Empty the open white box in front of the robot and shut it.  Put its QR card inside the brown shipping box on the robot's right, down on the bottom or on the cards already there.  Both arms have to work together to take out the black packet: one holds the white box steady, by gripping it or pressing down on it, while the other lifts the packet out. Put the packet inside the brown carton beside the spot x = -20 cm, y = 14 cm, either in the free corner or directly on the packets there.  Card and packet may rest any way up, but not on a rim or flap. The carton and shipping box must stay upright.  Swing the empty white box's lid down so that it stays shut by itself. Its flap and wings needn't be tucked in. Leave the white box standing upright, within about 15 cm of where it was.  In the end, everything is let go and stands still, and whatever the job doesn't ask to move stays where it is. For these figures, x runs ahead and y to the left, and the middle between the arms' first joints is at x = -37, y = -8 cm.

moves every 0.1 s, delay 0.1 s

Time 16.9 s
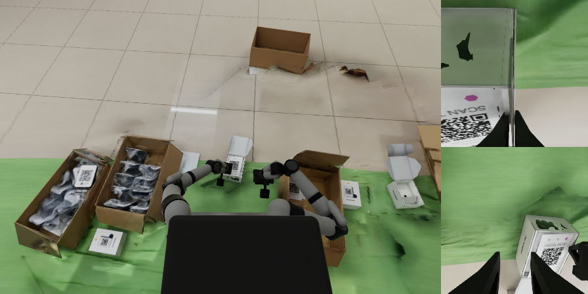C560 R545794363480598505402480503025e606738294 L504834401509590542402500521004e447737332

R478528521503502514500 L489503475500494500497
R478528520503502514500 L489503475499494500497
R478528520503501515500 L489503474499494500497
R477527520503501515500 L489502474499494500497
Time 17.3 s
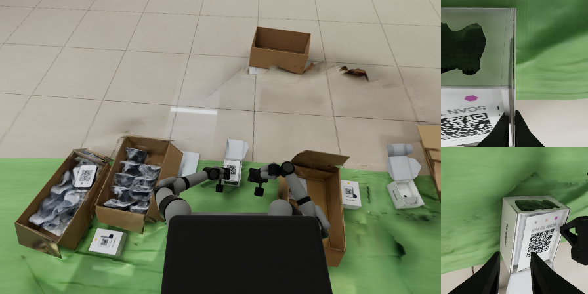C560 R537805371462592510408461503025e595754295 L501834392506590544401500513004e439737328

R477527520503502515500e464527506 L490502473499494500497
R475526519503502515500e466521508 L490502474499494500497
R481522515502501512500 L492502478499495500497
R484516512501501510500 L493502482499496500497
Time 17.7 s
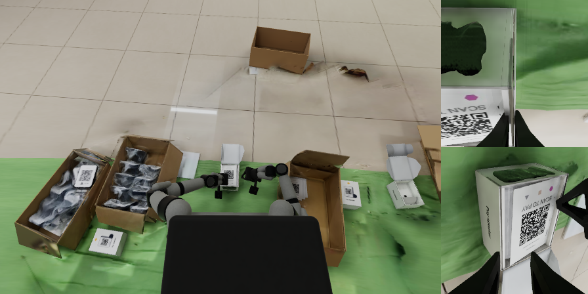C560 R528816379445582516417444502025e582764298 L497834383503590544400500505004e432737324

R490511510501501507500e496498509 L495502485499496500497
R493509509501500505500e503493509 L497502487499497500497e493504492
R497505507 L498502490
R501504506501501501500 L499503491
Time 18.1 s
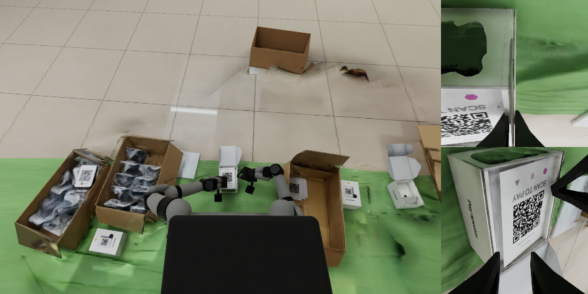C560 R524821383437576517423436502025e578765301 L495834379501590544400501501004e430738322

R498502502 L499502494
R499502500 L499502495
L499502495
L499502495
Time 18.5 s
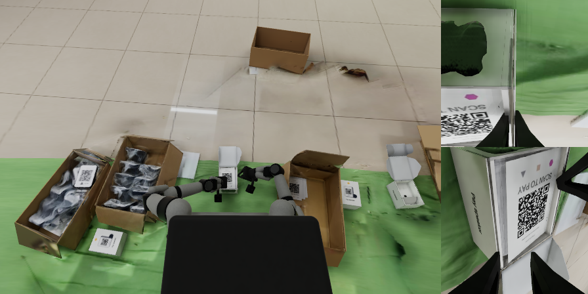C560 R524821384437575518424435502025e578765301 L495834379501590544400501501004e429738321

L499502495
L499502496
L499502497
L499502497
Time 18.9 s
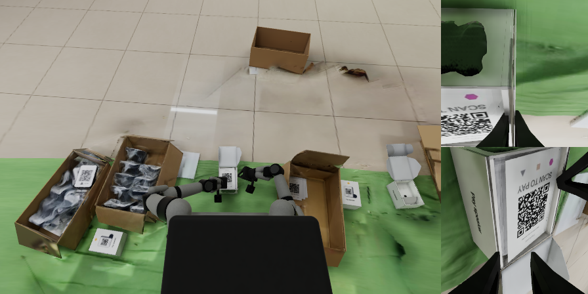C560 R524822383437575518424435502025e577765302 L495834379501590544400501501004e429738321

L500502497
L500502497
L500502498
R494507501 L500502498
R488513502 L500501498
R485514501500499500500 L500501498
R488510503 L500501498
R491506504 L500501499
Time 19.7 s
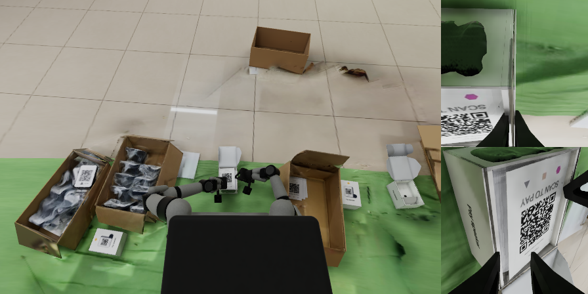C560 R520827383437576517423436502025e575765303 L495834378501590544400501501004e429738321

R495502503
R496503502 L500501499
R497505502500499501500
R496505501
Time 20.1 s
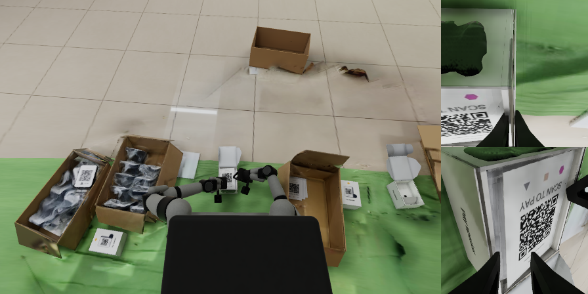C560 R518829384437576517423436501025e573765304 L495834378501590544400501501004e429738321

R498502502
R498500502
R498502501
R498504500
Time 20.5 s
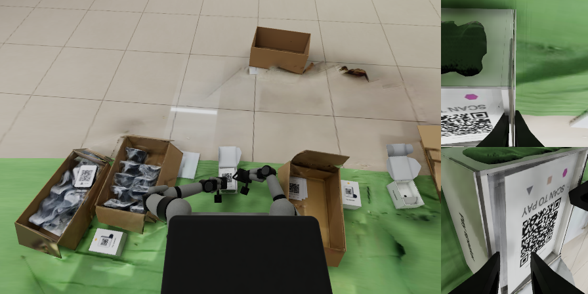C560 R517831384437576517424436501025e573765306 L495834378501590544400501501004e429738321

R498504501
R499503501
hold
hold
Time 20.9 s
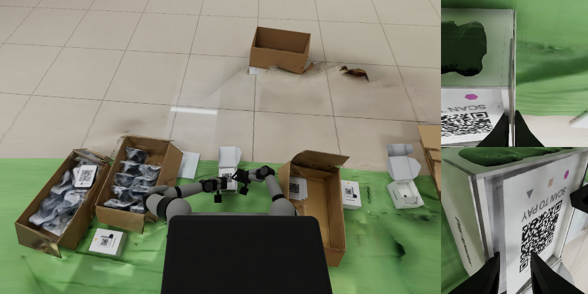C560 R516832384436575517424435501025e572765306 L495834378501590544400501501004e429738321

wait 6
R498501500
R495502500
R492502499
R489500499
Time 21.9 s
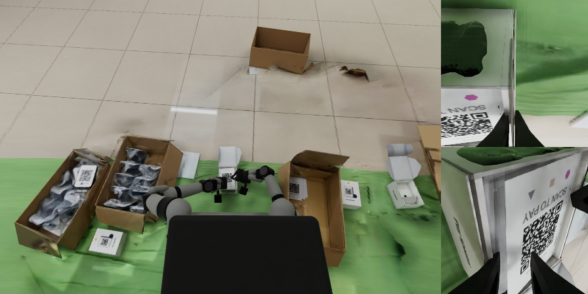C560 R515832385436575517424435501025e571765306 L495834378501590544400501501004e429738321

R491494498500500502500
R493489498500500505500
R496486498500500507500
R497483500500500508500
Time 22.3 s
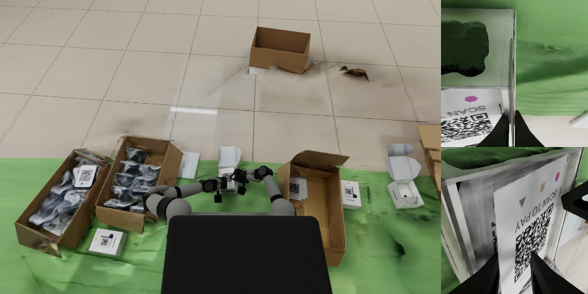C560 R512831385435574517425434501025e571766306 L495834378501590544400501501004e429738321

R497482501500500509500
R495482500500500509500
R491485500500500508500
R489487500501500507500
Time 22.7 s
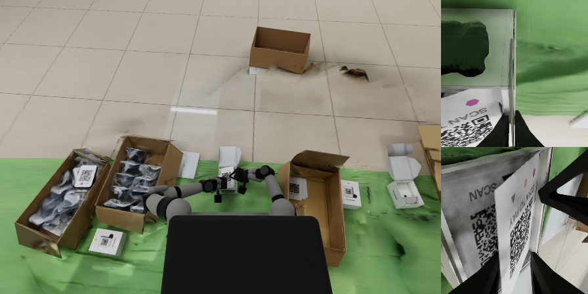C560 R511827385428568517432427501025e571766306 L495834378501590544400501501004e429738321

R487488499500500507500
R487489499500500507500
R488490501500500506500
R494495500500500504487
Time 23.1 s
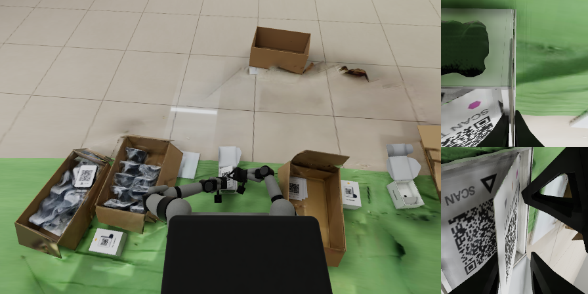C560 R509824384425563517436423501025e571766305 L495834378501590544400501501004e429738321

R499498501500500503487
R502501500500500502494
R503501501501500501489
R501499501501500501489
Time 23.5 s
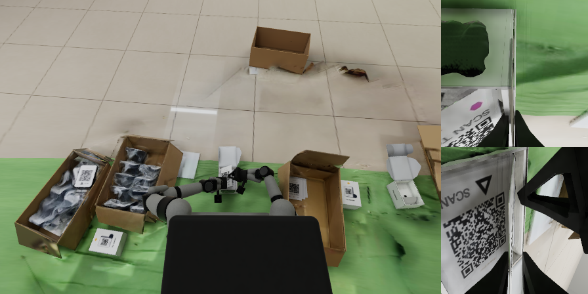C560 R508824384423561517438421501007e570766306 L495834378501590544400501501004e429738321

R501501501
hold
hold
R499498501
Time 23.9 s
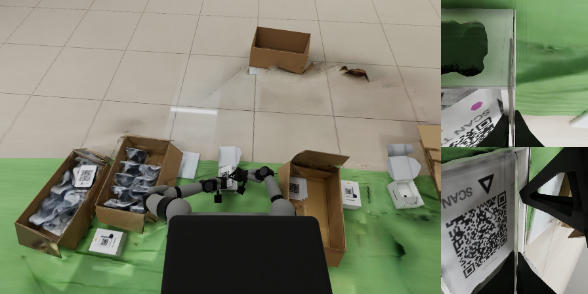C560 R509825385422560518439421501001e571766306 L495834378501590544400501501004e429738321

R499498501
R499498500
R499498500
R499498500
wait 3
R508494500
R516489500
R523476501
R527467501
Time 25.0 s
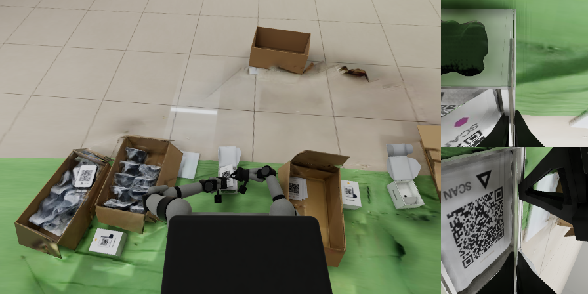C560 R512821384422560517440420500001e573765305 L495834378501590544400501501004e429738321

R530460498500502499499
R534460494499503498499e533488485
R541467487497506497499e542483476
R548474484497510496499
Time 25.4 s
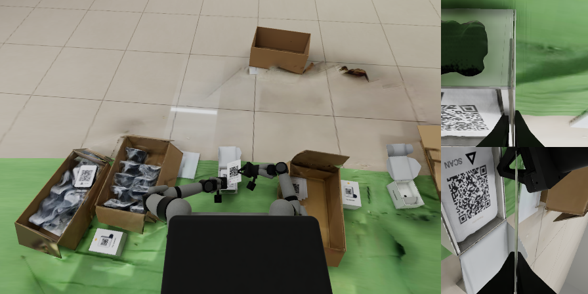C560 R523804383422559520440420503001e583762299 L495834378501590544400501501004e429738321

R551480480496512496499
R549485475495512496499
R549485475495512496499
R548484475495512496499
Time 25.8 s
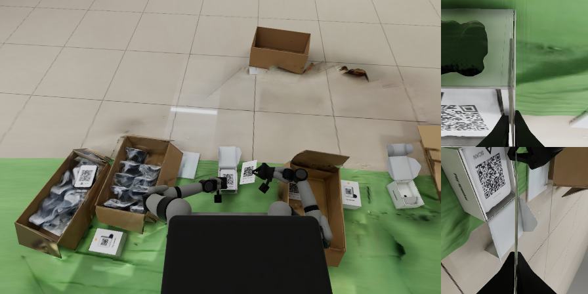C560 R543793377428562531440422517001e598754284 L495834378501590544400501501004e429738321

R547486474495512496499
R546489473494512496499
R546494472493512497499
R546495473494512497499
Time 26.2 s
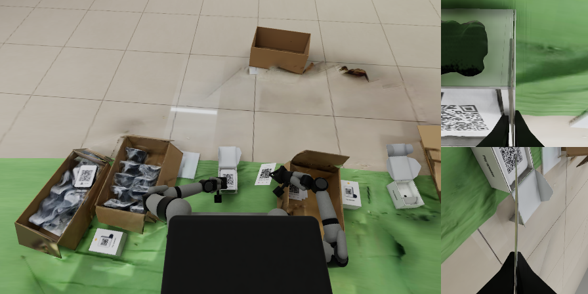C560 R564784369438567541441426532001e605746268 L495834378501590544400501501004e429738321

R548496475494512498499
R552497477495513498499
R553500478495514498499e485512477
R552501478495514498499e484513482
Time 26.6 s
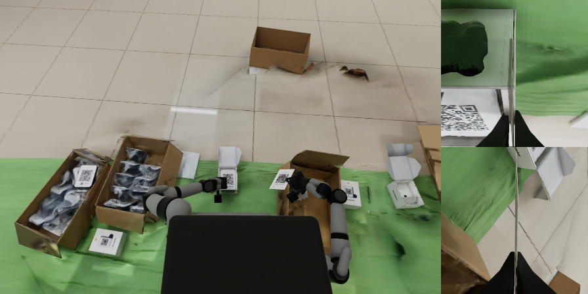C560 R583781360448572546445431546001e603747257 L495834378501590544400501501004e429738321

R554499480496514498499
R555497481497514497499
R553506480496513497499e490509495
R551513479496512498499e489514501
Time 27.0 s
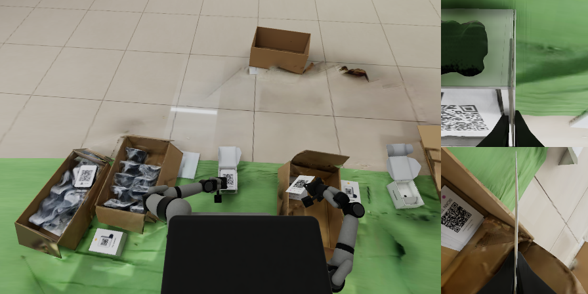C560 R605781352460577551453436560001e598750252 L495834378501590544400501501004e429738321

R538528486498510499499
R524542492499506499499
R510552496
R506551499
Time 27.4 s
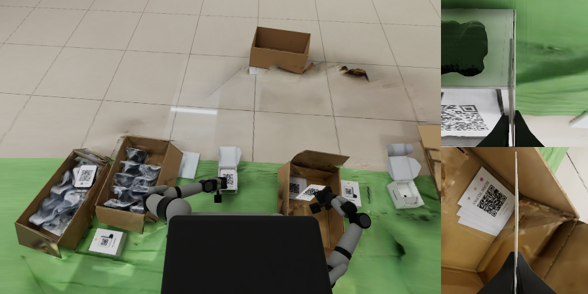C560 R619795347468580551458440568001e593757255 L495834378501590544400501501004e429738321

R501550502
R501550503
R499541504e485515523
R497531506502501502499e496504508
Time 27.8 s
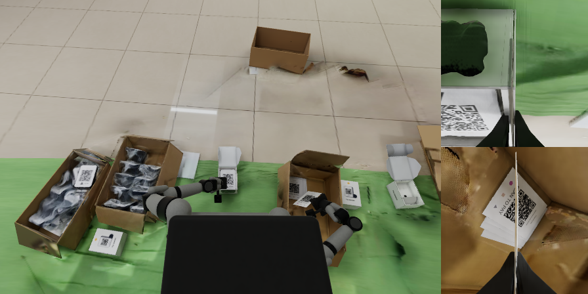C560 R619817346468580551459439568001e586766265 L495834378501590544400501501004e429738321

R502522500
R503518498
R503513498e511492490
R502510498e512491488
